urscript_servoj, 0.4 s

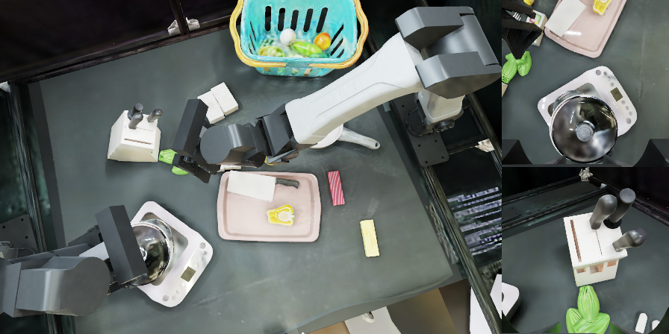R joints 0 116 70 14 24 19, 92 59 67, 46 74 -49, 83 -56 -7, 57. L joints -23 73 66 -61 -10 -22, -71 222 168, 3 -40 -92, -100 -8 0, 44. Camera -116 -4 723, 21 -8 -97, -34 -94 0
servoj([-0.0014, 2.0229, 1.2141, 0.2397, 0.4133, 0.3321]) # right
rq_move(59) # right
servoj([-0.3981, 1.2817, 1.1567, -1.0684, -0.1669, -0.3846]) # left
rq_move(104) # left

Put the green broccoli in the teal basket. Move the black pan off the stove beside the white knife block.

servoj([-0.0458, 2.1675, 1.3260, 0.2791, 0.3744, 0.3050]) # right
servoj([-0.3756, 1.3235, 1.0717, -0.9347, -0.1574, -0.3624]) # left
rq_move(103) # left
